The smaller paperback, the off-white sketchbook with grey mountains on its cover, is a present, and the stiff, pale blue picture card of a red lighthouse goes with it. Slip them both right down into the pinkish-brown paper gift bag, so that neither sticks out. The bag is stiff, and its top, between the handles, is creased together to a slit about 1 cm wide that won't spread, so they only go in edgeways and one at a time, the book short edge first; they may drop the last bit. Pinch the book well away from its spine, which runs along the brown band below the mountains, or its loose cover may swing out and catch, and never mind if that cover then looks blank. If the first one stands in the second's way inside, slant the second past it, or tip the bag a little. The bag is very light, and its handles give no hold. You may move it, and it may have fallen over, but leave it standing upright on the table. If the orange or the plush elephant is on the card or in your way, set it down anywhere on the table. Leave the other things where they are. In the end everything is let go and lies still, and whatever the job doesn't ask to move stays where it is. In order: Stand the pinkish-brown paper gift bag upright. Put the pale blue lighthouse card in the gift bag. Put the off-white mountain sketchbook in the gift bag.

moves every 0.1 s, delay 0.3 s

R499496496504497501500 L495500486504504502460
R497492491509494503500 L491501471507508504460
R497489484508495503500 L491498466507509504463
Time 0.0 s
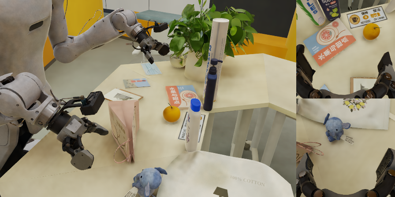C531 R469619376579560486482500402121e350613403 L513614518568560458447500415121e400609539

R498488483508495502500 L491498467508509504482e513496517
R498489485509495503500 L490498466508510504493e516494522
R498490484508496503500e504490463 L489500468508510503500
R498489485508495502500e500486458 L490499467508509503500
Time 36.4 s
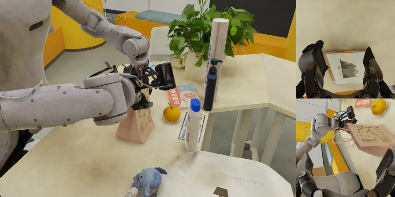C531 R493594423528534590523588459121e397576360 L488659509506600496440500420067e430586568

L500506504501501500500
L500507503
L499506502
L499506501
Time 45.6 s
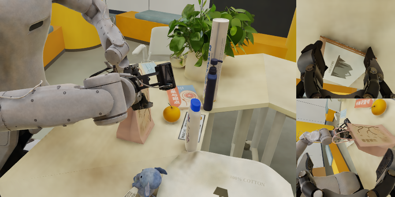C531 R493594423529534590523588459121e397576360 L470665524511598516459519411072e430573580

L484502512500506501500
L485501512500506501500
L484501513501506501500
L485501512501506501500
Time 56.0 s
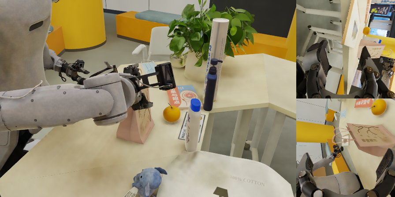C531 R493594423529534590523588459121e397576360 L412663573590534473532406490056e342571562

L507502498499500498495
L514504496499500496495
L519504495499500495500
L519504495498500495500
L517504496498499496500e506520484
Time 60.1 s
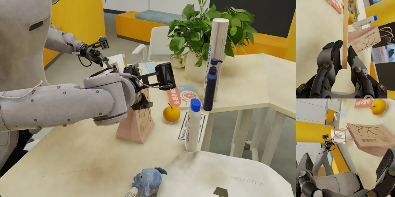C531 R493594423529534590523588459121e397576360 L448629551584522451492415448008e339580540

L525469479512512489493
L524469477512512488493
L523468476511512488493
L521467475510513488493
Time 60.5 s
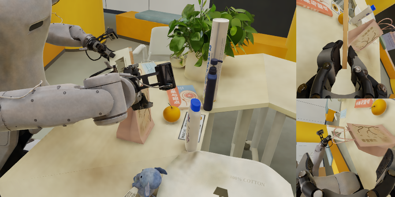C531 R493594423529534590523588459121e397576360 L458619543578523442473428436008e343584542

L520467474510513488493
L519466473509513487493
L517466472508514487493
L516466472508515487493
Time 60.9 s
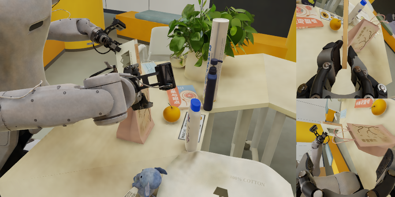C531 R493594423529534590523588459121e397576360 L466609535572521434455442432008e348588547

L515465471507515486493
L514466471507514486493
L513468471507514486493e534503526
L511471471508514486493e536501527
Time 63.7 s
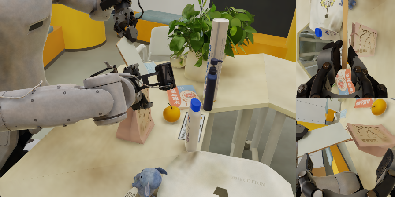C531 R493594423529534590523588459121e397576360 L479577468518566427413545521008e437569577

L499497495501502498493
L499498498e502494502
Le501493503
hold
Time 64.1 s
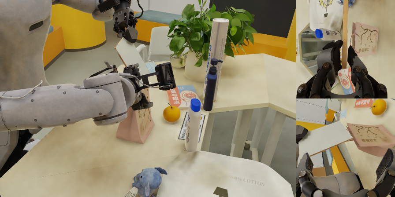C531 R493594423529534590523588459121e397576360 L479577466518570431416547526008e442568574

hold
hold
hold
hold
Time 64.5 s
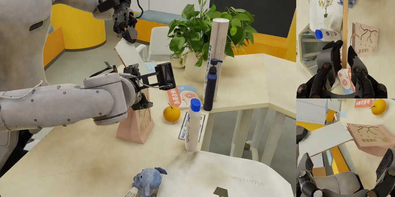C531 R493594423529534590523588459121e397576360 L479577465518570431416547526008e442567574

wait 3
L499503501
L497505501501500501493
L496506500
L496507500502499501493
L496508500e499495504
L496508500e499494504
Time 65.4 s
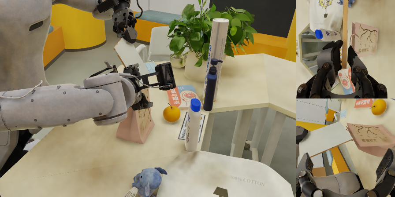C531 R493594423529534590523588459121e397576360 L478578465518570431416547527008e442567575

L496507501
L495507501
L495506501501500501493
L496505502
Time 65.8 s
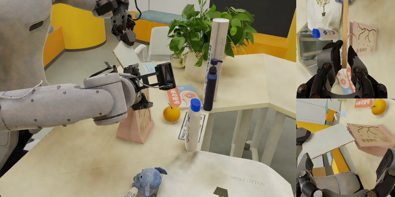C531 R493594423529534590523588459121e397576360 L477580466518571432416547527008e441566576

L495506502
L496505501
L497504501500500502493e500494504
L497504501501500503493e501493503
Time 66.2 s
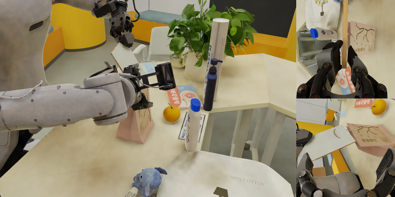C531 R493594423529534590523588459121e397576360 L475582466518572433416546527008e440565577

L501503500502500505493
L505501498502499506493
L506500498502500505493
L505500498502500505493
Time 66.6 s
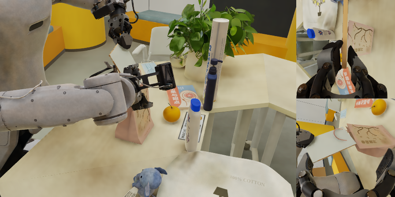C531 R493594423529534590523588459121e397576360 L474583466515573433414543528008e440564578

L506500497502500505493
L505500497501500504493
L506500497501500505493e508491496
L506500497502500505493e510488495
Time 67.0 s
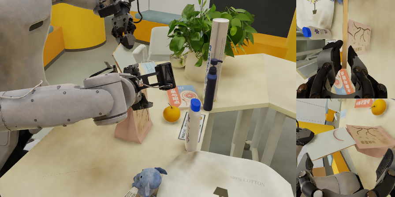C531 R493594423529534590523588459121e397576360 L476583466510576436411536528008e444563575

L507500498502500504493
L506501498502500504493
L506501497502500505493
L505501497501500504493
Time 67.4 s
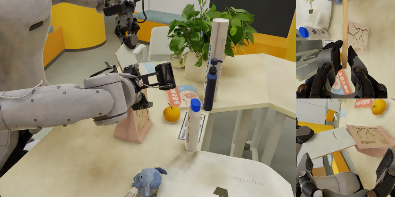C531 R493594423529534590523588459121e397576360 L479582465505577437409530529008e447561572

L505502497501500504493e506490497
L505504497501501505493e507487497
L506503498502500504493
L504502499
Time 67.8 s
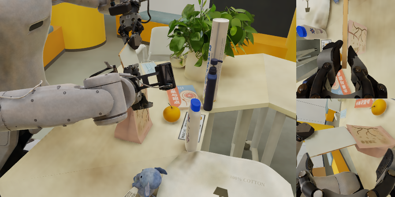C531 R493594423529534590523588459121e397576360 L481582464501579438407524529008e450559570

L500501499
hold
hold
hold
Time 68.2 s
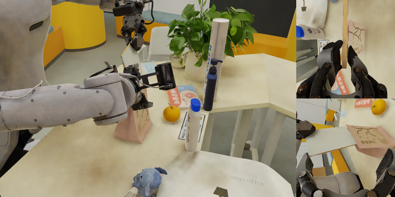C531 R493594423529534590523588459121e397576360 L483583463498580440407520530008e452557568

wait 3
L502505500499500502493
L505510500498501503493
L507512501498501504493
L507512501498500505493
L506513501497500504493
L505514502497501504493
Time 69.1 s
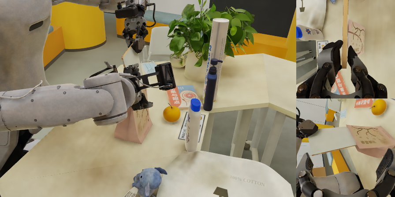C531 R493594423529534590523588459121e397576360 L484585464495579439406517530008e452558568

L505516502497501503493e496504503
L505517502496500502493e495505504
L503522504
L503523504498500501493
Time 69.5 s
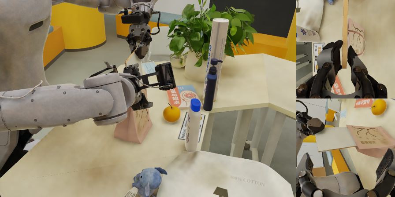C531 R493594423529534590523588459121e397576360 L486591464490576436406513531008e451560568

L503522502
L503526502
L503530503
L500500500500500500492
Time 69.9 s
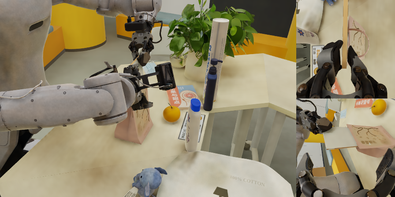C531 R493594423529534590523588459121e397576360 L488597464488572432406514531008e449563569

L500500500
L500500501
hold
hold
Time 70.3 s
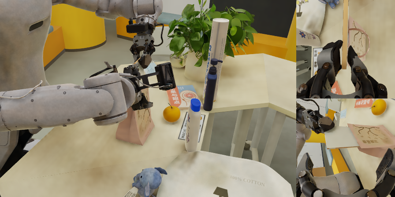C531 R493594423529534590523588459121e397576360 L489599463488570429406515530009e448566568

hold
hold
L499497501502500499493
L499494500504499499493
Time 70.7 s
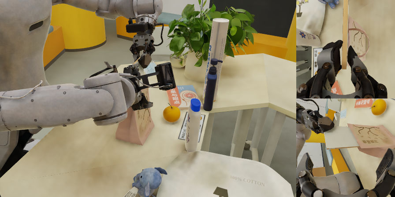C531 R493594423529534590523588459121e397576360 L488598463488570429406515530008e448565568

L500492500504499500493
L500491499503499500493
L503493500502497503493
L504496500501496507493e506489499
L507499500501495508493e506490498
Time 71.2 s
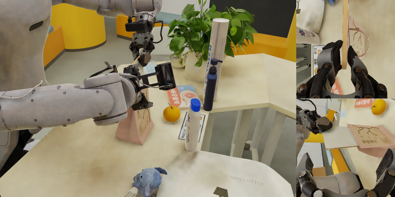C531 R493594423529534590523588459121e397576360 L488597463489573433405513530008e450563568

L507499501501494508493
L507499501501494508493
L506500499501494508493
L506500499501494508493
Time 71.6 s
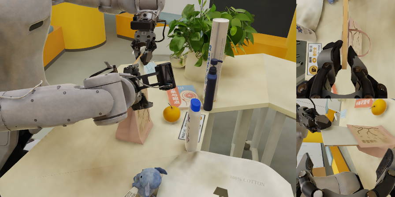C531 R493594423529534590523588459121e397576360 L490596464486574434403503524008e452560567

L505500500501494508493
L506501500501494508493
L506501499501494508493
L503500499501496505493
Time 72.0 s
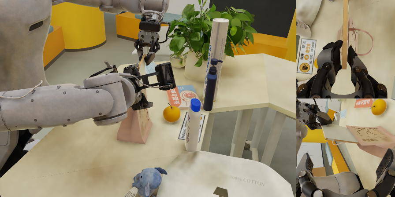C531 R493594423529534590523588459121e397576360 L492596464483573434402491515008e454559565

L501499499
L500498498
L500498498
L500499499
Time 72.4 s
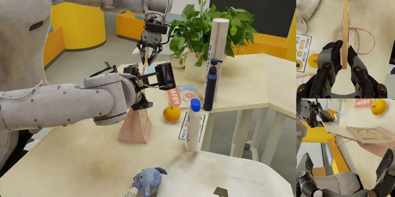C531 R493594423529534590523588459121e397576360 L494597464481573434402482507008e454558564

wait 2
L499502499
L499505499499501500493
L499505499
L499506499
L498507499
L498506500
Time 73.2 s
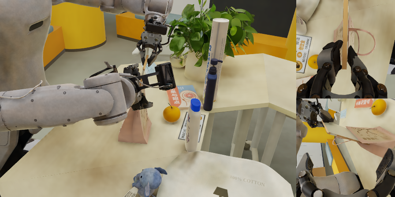C531 R493594423529534590523588459121e397576360 L494597464481573434402482508008e454559564

L498506500499500501493
L498507499
L498507500
L498506500
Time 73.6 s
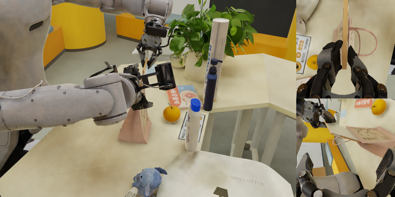C531 R493594423529534590523588459121e397576360 L493599463481572434402482508008e454560564

L498507500
L498506500
L498507500
L498507500
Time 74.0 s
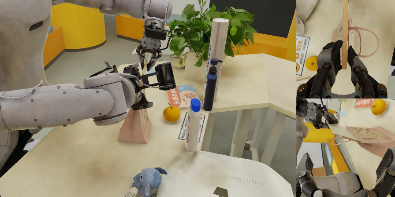C531 R493594423529534590523588459121e397576360 L493602463481572433402481508008e454561564

L497507500
L497507500
L497508500
L498507500
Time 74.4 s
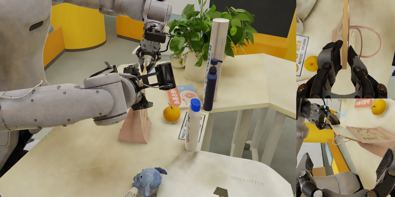C531 R493594423529534590523588459121e397576360 L493604464481572433402481508008e453562564

L498507500
L498507500
L498507500
L498507500
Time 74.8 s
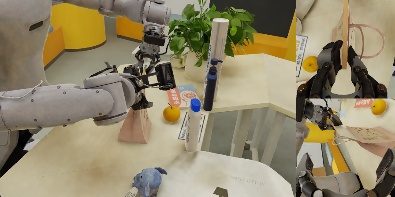C531 R493594423529534590523588459121e397576360 L492607464481572433402481508008e453563564

L498508500
L498507500
L497507500
L498507500
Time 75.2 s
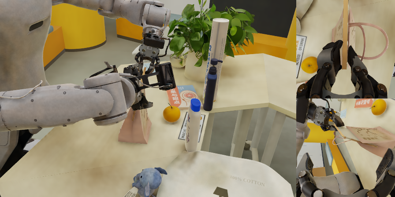C531 R493594423529534590523588459121e397576360 L492609463481572433402481508008e452564564

L498507500
L498504500500500500533
L499502500500500500533
L499501501500500500524
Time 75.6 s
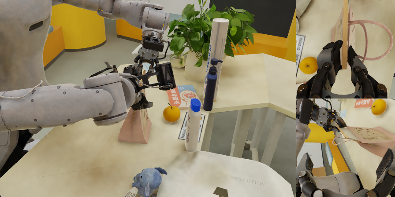C531 R493594423529534590523588459121e397576360 L491612464481572433402481508008e452565564

L499501501500500500506
hold
hold
hold
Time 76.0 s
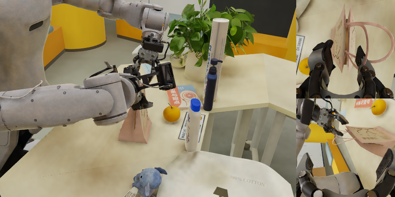C531 R493594423529534590523588459121e397576360 L491612463481572433402481508039e452565564

hold
hold
hold
hold
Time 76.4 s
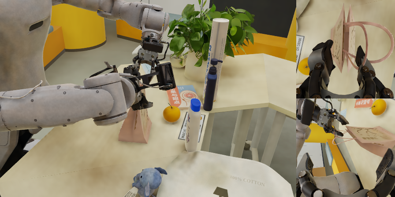C531 R493594423529534590523588459121e397576360 L490613463481572433402481508039e451564565

L502488506
L504476512
L505472519500500499520
L503475524500500499520
L500484530500500499512
L498490530
L497494527
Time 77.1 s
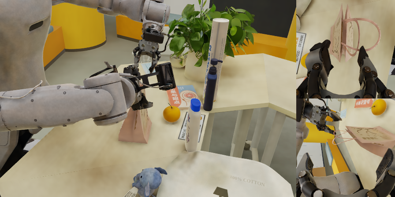C531 R493594423529534590523588459121e397576360 L491605469480571433402480508053e450561569

L498496514
L499497511
L497497512
L498497514
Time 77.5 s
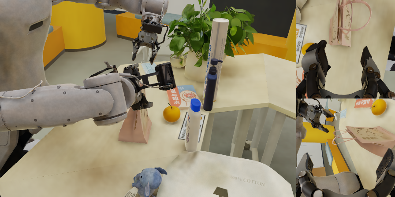C531 R493594423529534590523588459121e397576360 L490601480481572433402481508059e446556576

L498498511
L499498508
L499498507
L499498507e496503503
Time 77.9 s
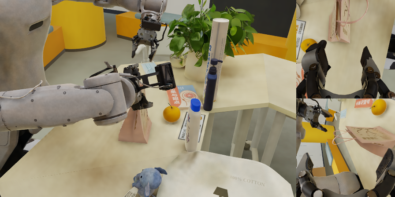C531 R493594423529534590523588459121e397576360 L489600485481572433402481508059e443554579

L499498507e495503503
L498498507
L499499505
hold
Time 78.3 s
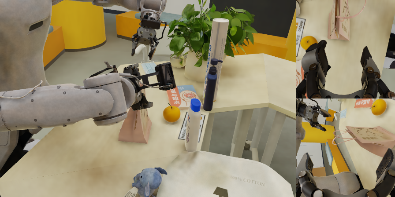C531 R493594423529534590523588459121e397576360 L489599488481572433402481508059e442554581

hold
hold
hold
hold
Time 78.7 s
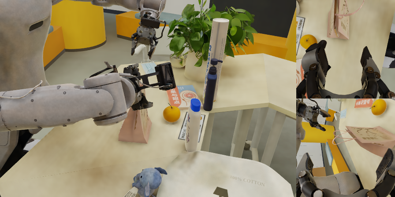C531 R493594423529534590523588459121e397576360 L489599490481572433402481508059e441554582

hold
hold
hold
hold
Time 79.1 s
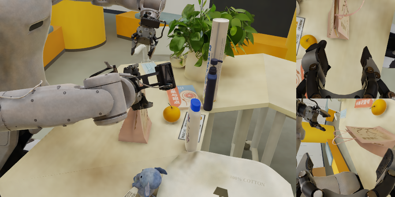C531 R493594423529534590523588459121e397576360 L489599490481572433402481508059e441554582

hold
hold
hold
hold
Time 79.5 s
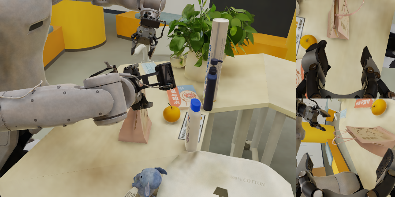C531 R493594423529534590523588459121e397576360 L489599490481572433402481508059e441554582

hold
hold
hold
hold
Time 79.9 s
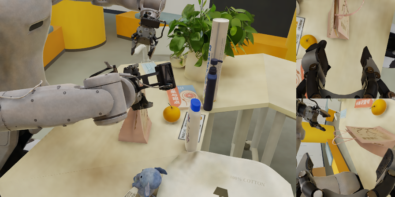C531 R493594423529534590523588459121e397576360 L489599490481572433402481508059e441554582

done
